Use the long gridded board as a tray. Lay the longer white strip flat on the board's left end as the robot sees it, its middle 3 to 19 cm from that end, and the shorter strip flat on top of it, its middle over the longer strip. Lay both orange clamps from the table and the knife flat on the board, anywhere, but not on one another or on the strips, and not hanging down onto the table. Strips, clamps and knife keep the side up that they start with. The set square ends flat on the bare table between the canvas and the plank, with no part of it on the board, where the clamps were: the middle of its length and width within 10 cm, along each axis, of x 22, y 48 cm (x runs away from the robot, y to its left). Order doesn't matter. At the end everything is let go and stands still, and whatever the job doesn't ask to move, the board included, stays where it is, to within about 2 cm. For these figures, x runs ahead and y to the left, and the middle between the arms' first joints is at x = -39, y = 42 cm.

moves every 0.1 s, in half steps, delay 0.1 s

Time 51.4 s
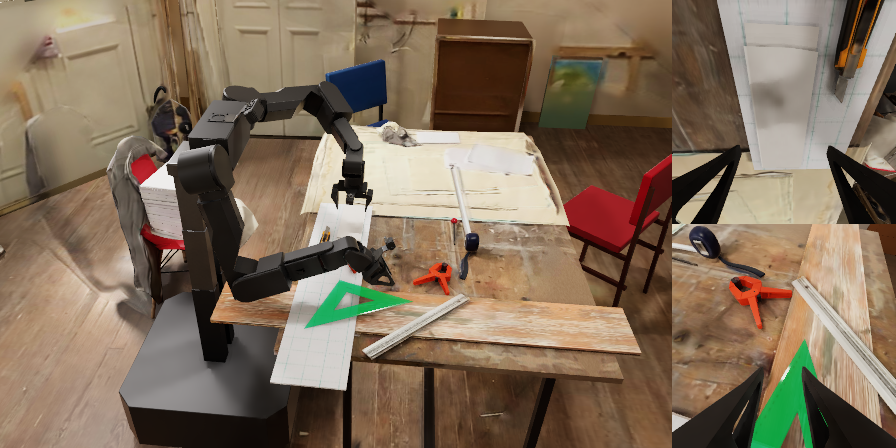C534 R544786597571571507515495401044e437778579 L514785693498600501401498513096e492701756

R561514542495484531500 L502482504
R560514550497482530500 L500484504
R560514550497482530500 L502484504
R557514544495484531500 L502484504
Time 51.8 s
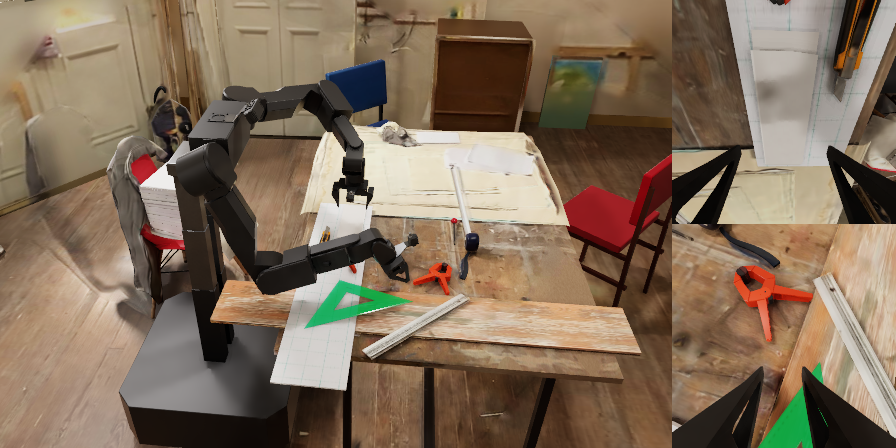C534 R556788605551585511528495404044e456770580 L515783693499600501401499513096e492699757

R536512532498490520500 L504484504
R529514531498492518500 L504488500
R525518530498490520500 L502494500
R530516533498490522500e563446505
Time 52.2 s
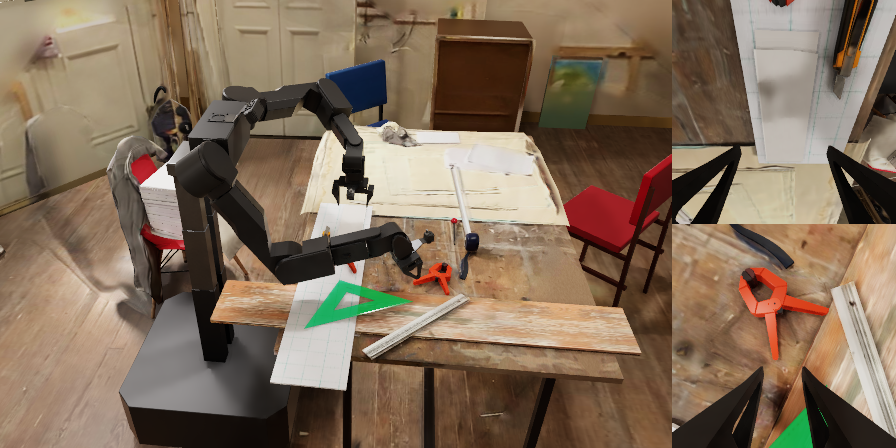C534 R563791609538592512535497406044e469762582 L515782693500600500401500513096e491698758

R527500525499492514500e550454501
R517508512495494509500
R509520509499498508500
R508520515499498506500
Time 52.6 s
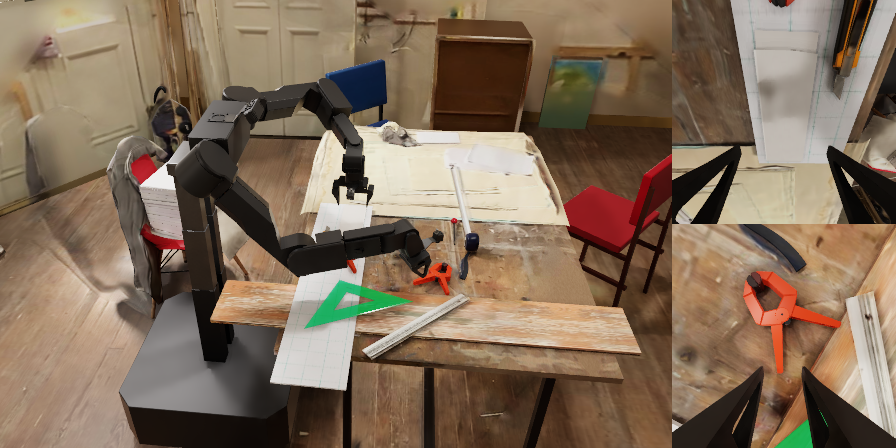C534 R566792611532594512538499407044e476755582 L515781693500600500401500513096e491698758

R512510519498496504500
R514506519
R514506515498498504500
R509508513e520476500
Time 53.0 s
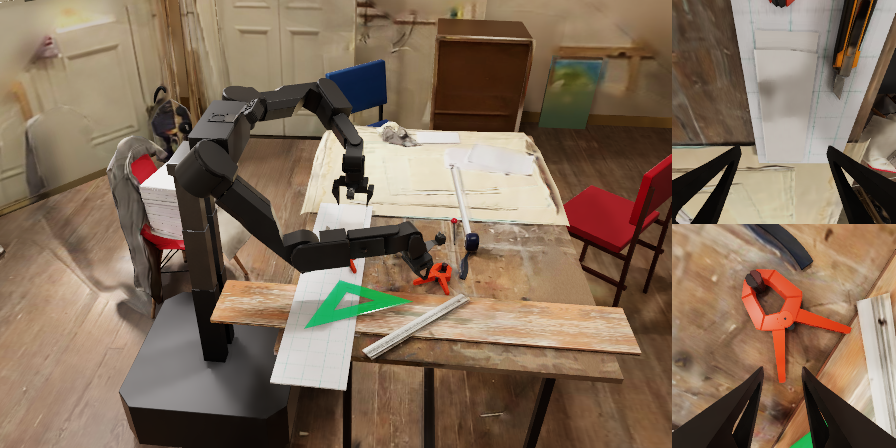C534 R568794613529595512539500408044e478753583 L515781693500600500401500513096e491698758

R507504511e516482498
R504500504
R504500498
R504498496
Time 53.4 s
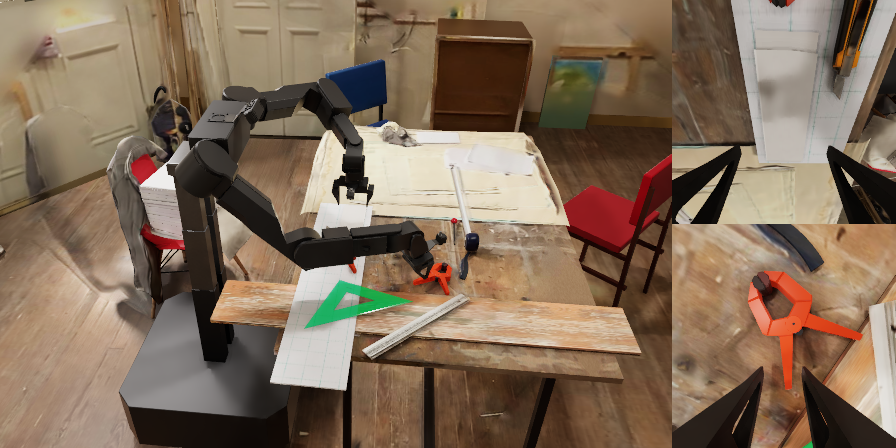C534 R569796615528595513540501408044e480751583 L515781693500600500401500513096e491698758

R504496496
R504496496
R504496498
R502498498
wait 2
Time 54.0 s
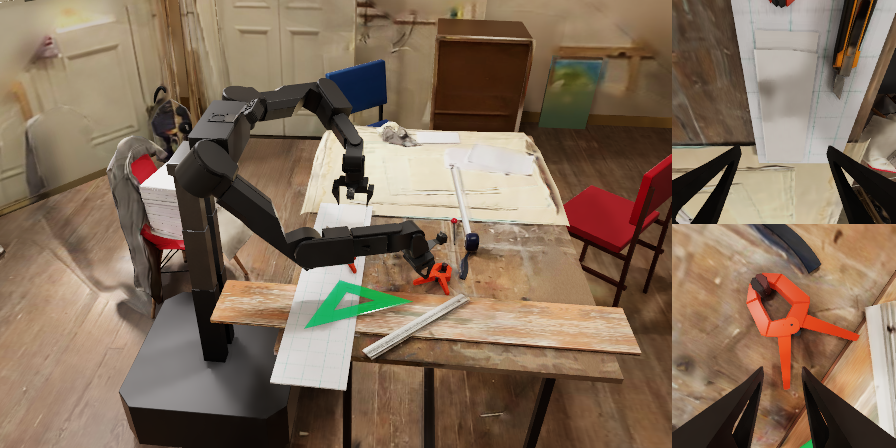C534 R569795615528595512540500408044e481750583 L515781693500600500401500513096e491698758

hold
R508522501
R518544500
R514552499
R505546510
R498528516500498504460
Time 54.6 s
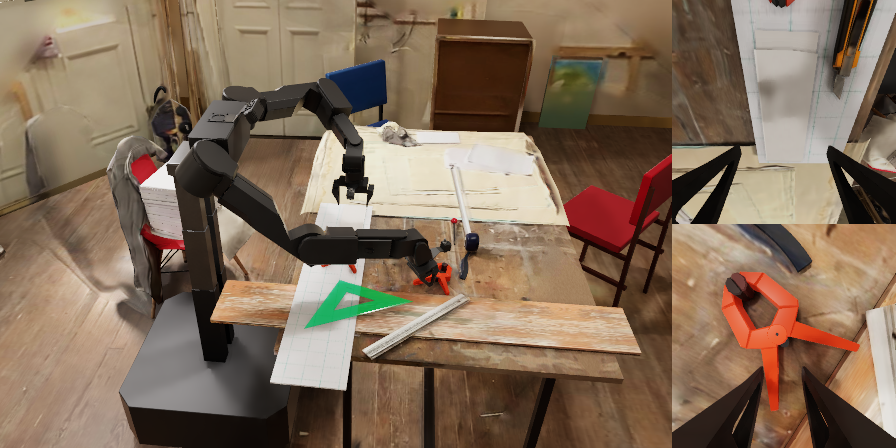C534 R573803613529595512538500408044e484747584 L515781693500600500401500513096e491698758

R495512513500498504460
R497506508500498502470
R494508503498500502487
R494508501498500502488
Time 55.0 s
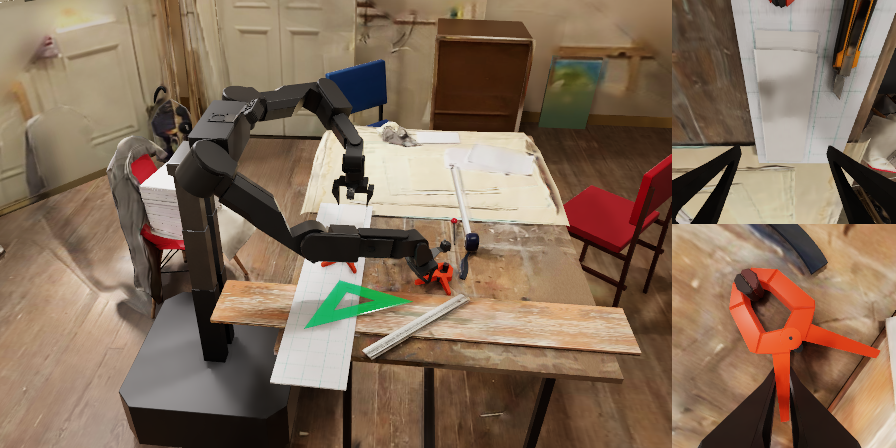C534 R573803615529595513540500408013e485746586 L515781693500600500401500513096e491698758

R494508501500500502488
R496506500
R496486498
R496466500
R502444502
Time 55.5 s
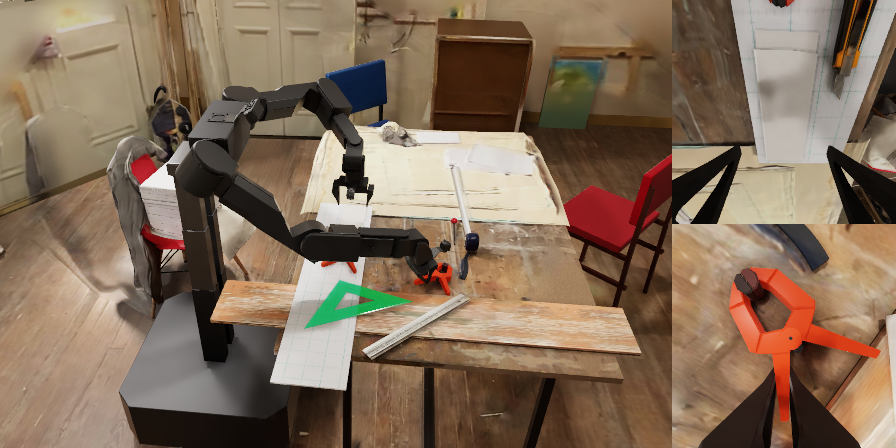C534 R572801615526596511540500409013e485746585 L515781693500600500401500513096e491698758

R504436500503500494490
R501436492503500494490
R495440486503502494490
R497462488503502494490
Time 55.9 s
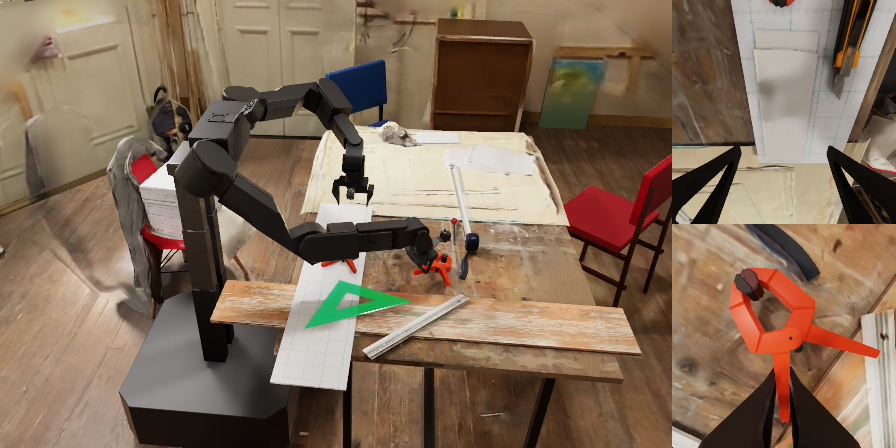C534 R571792615525596511541499409013e484746584 L515781693500600500401500513096e491698758

R502480496505500493490e494502483
R502492498e499498486
R503494490
R505492493
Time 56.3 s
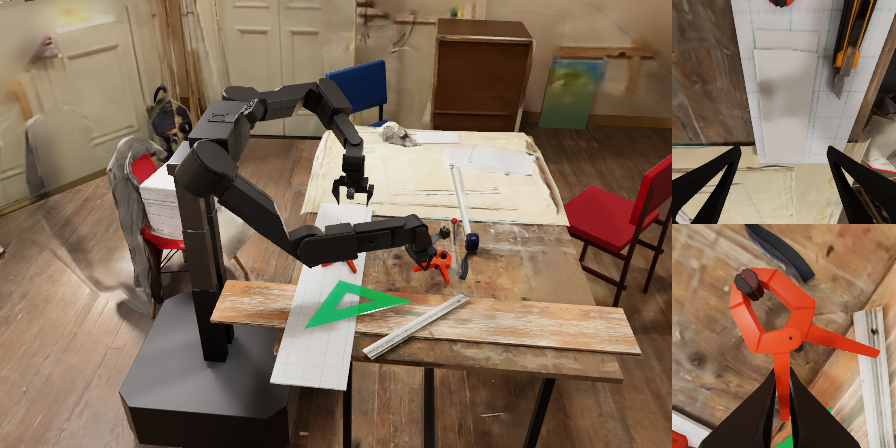C534 R570790615526596513540501409013e483747582 L515781693500600500401500513096e491698758

R504492496
R504492496
R502494498
hold
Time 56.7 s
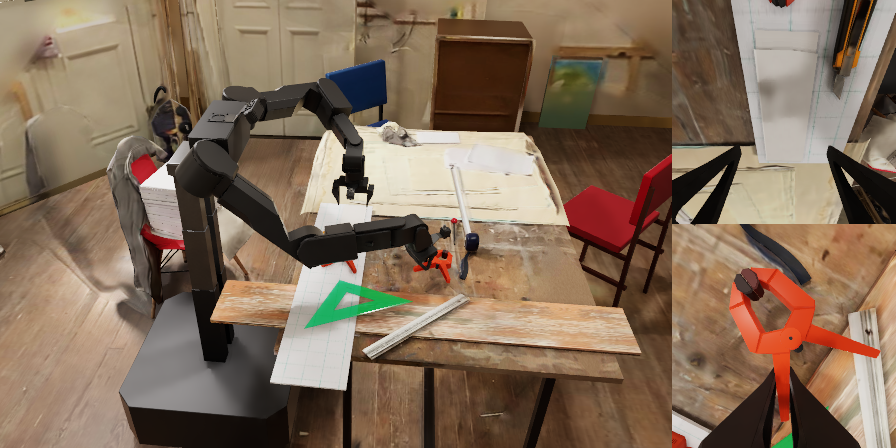C534 R571789614527595513540500409013e483747582 L515781693500600500401500513096e491698758

hold
hold
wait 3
R478502484500504500490
R456502466
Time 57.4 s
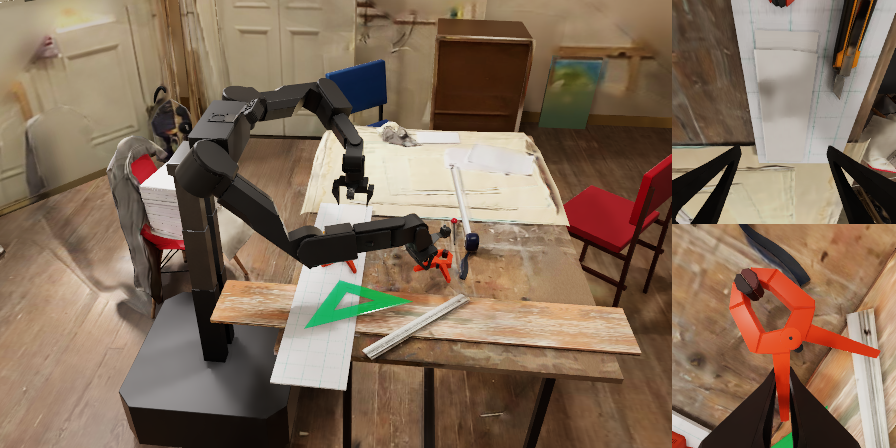C534 R571788614528595512540500408013e482748581 L515781693500600500401500513096e491698758

R441504456500506500490
R441500452500508498490
R445490460502506496490
R446488461502504496490e447526451
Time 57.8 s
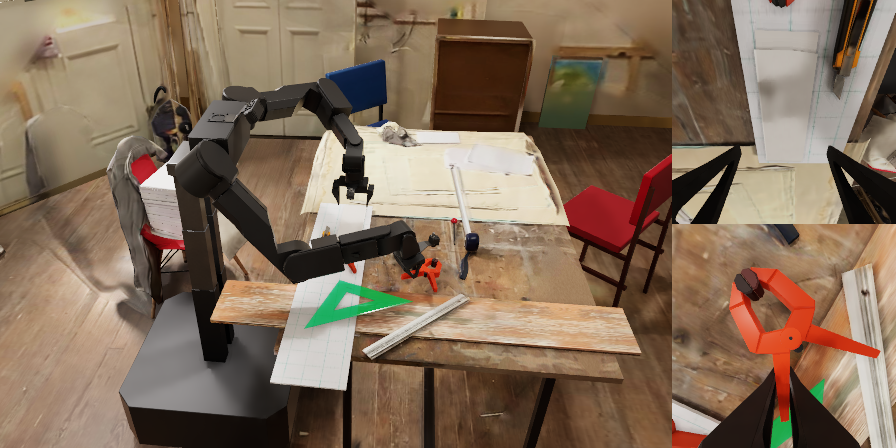C534 R558790604527596510536500407013e471757573 L515781693500600500401500513096e491698758

R445492458502506496490e448520445
R442494448496504496490
R439498460500504498490
R440498466502504498490
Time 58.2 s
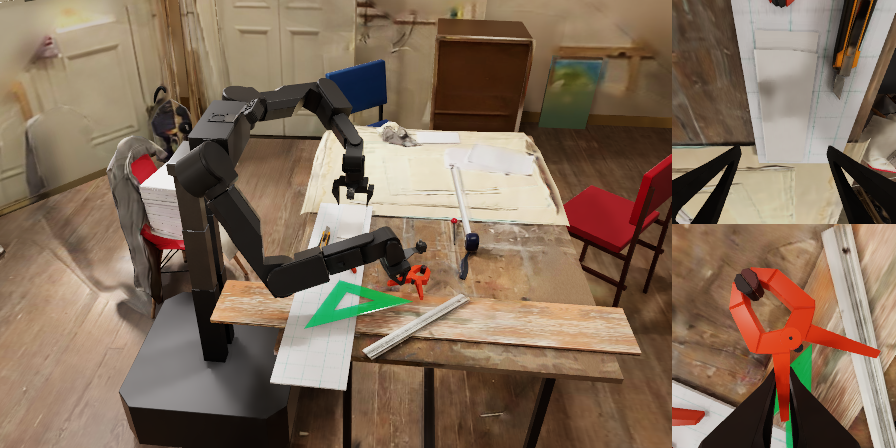C534 R548789596528595509532500405013e461761565 L515781693500600500401500513096e491698758

R441494458500506498490e448502443
R443492452500506498490e449492433
R442494448494502499490
R440500462500504500490
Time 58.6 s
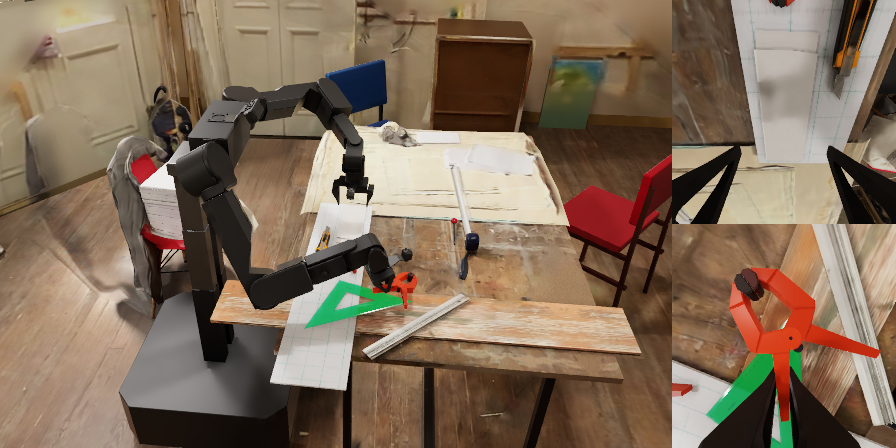C534 R537789586529595508527500404013e450762554 L515781693500600500401500513096e491698758

R438500466502504500490e444488446
R439496454500506498490e444474431
R442494444492504499490
R438500462498504500490
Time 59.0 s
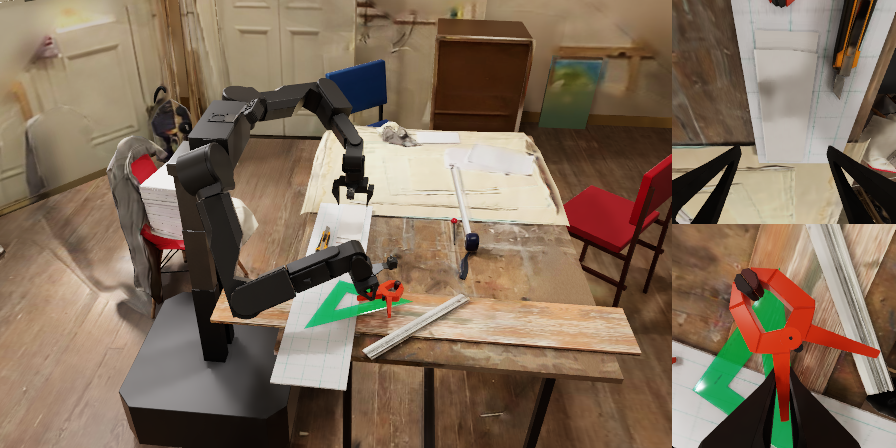C534 R525788577530595507523500403013e439760544 L515781693500600500401500513096e491698758

R438502466502504500490e442472448
R439498454500506500490e441456436
R439494440492506501490
R438500462500504500490
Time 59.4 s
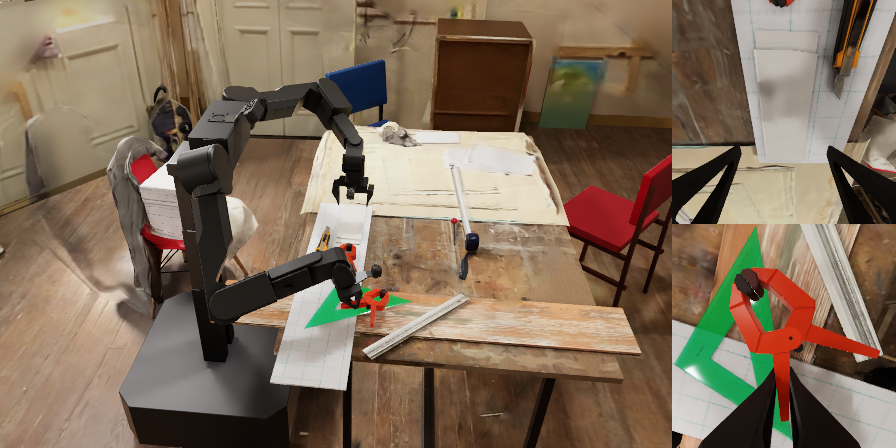C534 R512789567529596504518499402013e426753532 L515781693500600500401500513096e491698758

R438502464502504500490e439454454
R441496452498506500490e444438446
R440494442494506501490
R435502461
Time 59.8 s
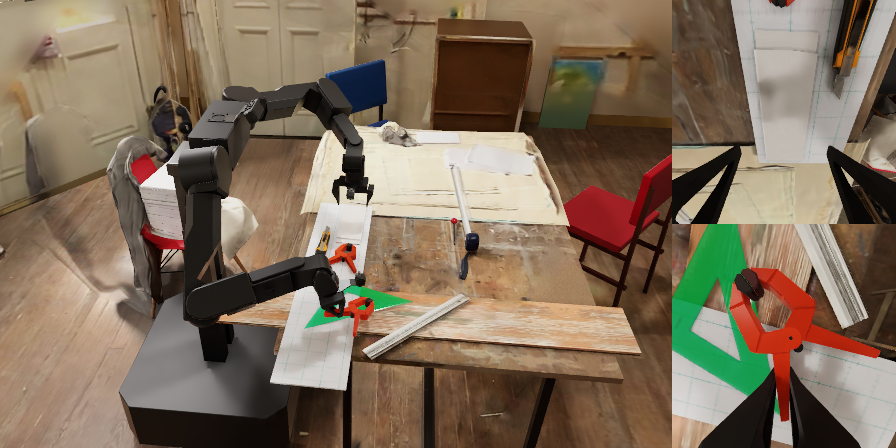C534 R500789559530595504514500401013e414744524 L515781693500600500401500513096e491698758

R437504460500506500490
R442496450496508498490e446432465
R465496472e471448475
R469508473496500502490
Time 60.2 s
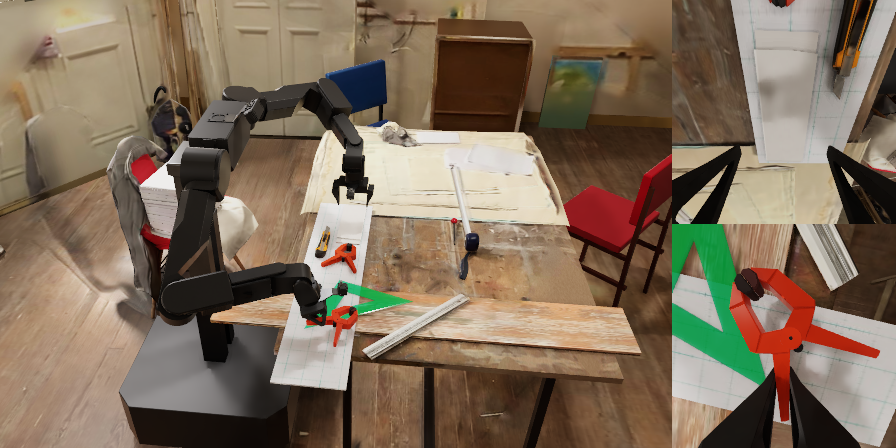C534 R490789552530595504510501401013e404736519 L515781693500600500401500513097e491698758

R474518481502504500490
R461528478500506504490
R478514478
R494514485
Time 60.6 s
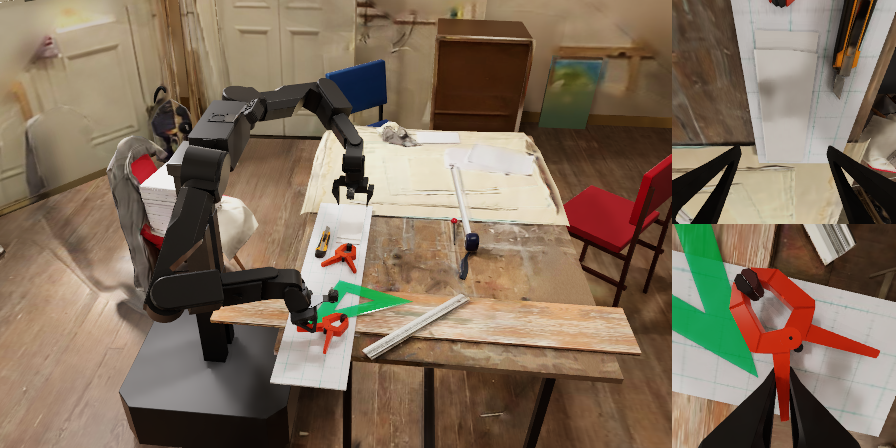C534 R484792549530595503509501400013e400731517 L515781693500600500401500513097e491698758

R499520488
R495526490
R493530491
R495526490
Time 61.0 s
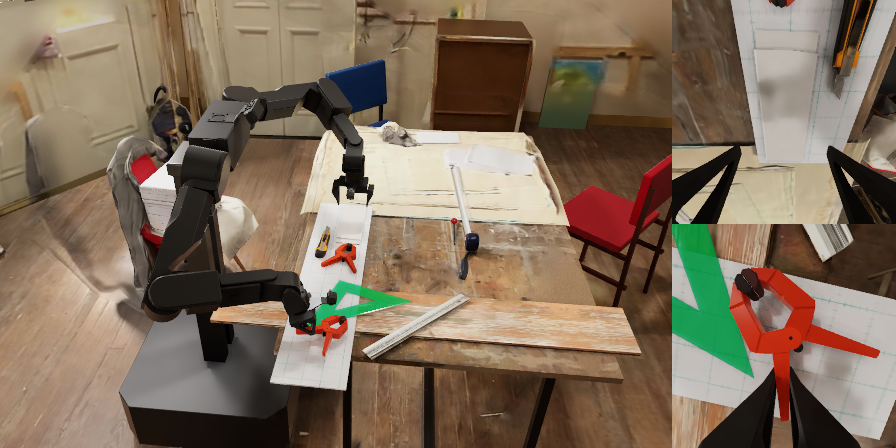C534 R484794548531595503509500400013e399730517 L515781693500600500401500513097e491698758

R495528492
R491530495
R492530497
R494524499
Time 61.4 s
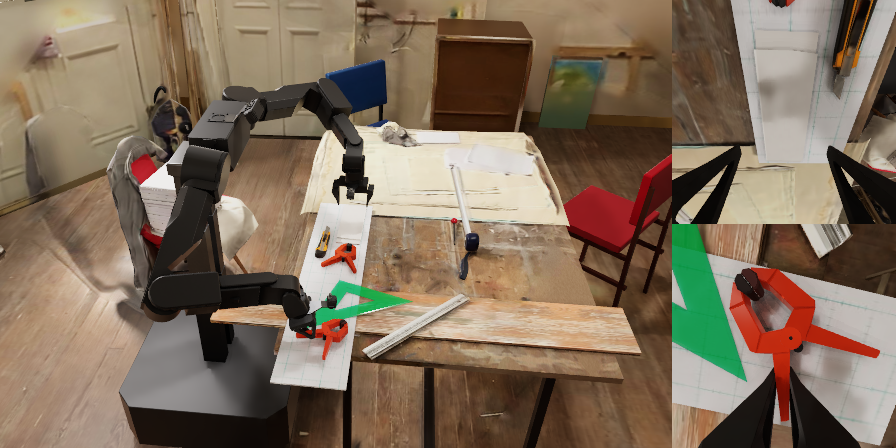C534 R484796547532595502509499400013e399730517 L515781693500600500401500513097e491698758

R496520498
R496516500
R496514498
R496514500
R496514500
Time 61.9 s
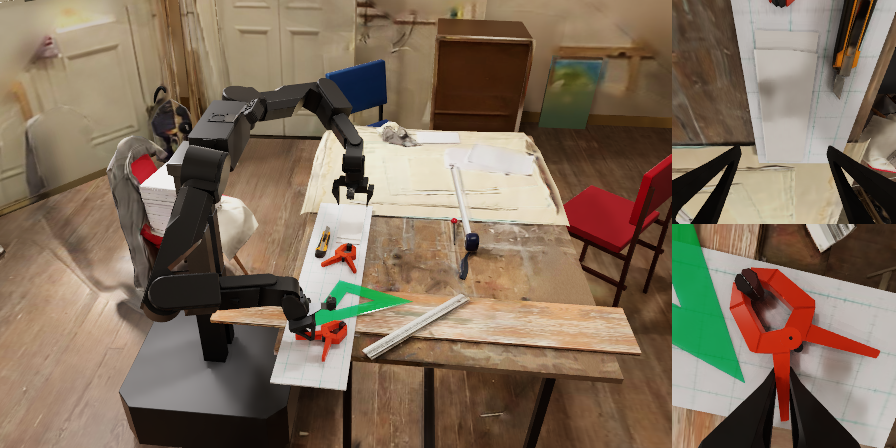C534 R484797547531595502509499400013e399731517 L515781693500600500401500513097e491698758

R498510500
R498506500
hold
hold
